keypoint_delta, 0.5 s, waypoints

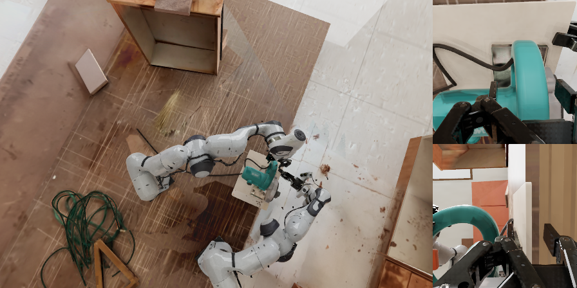R 402 1500 67, -79 0 61, -1 100 -1, 40. L 336 1365 99, -15 93 -34, 92 0 -40, 69. Camera 1501, -1 99 16, 100 1 0

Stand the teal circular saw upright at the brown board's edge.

R530493455500504501500495501 L496455495503500498494500502
